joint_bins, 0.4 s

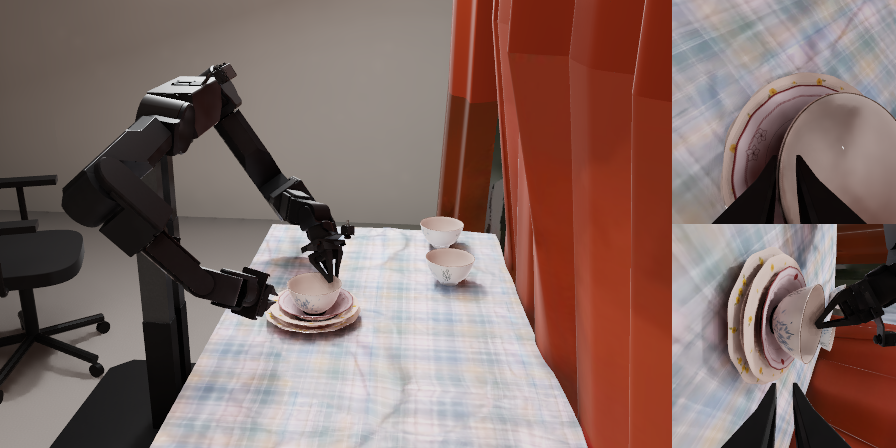R joints 10 82 39 -94 40 -26 -34, 275 -360 118, 40 78 -48, 24 42 88, 12. L joints 34 1 -68 88 44 32 -56, 389 -177 89, 32 -56 -77, -61 -74 28, 14. Camera 566 -1766 813, -10 93 -34, 99 10 0

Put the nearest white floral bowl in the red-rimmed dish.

128 128 128 128 128 128 128 31 131 116 134 146 129 131 118 86
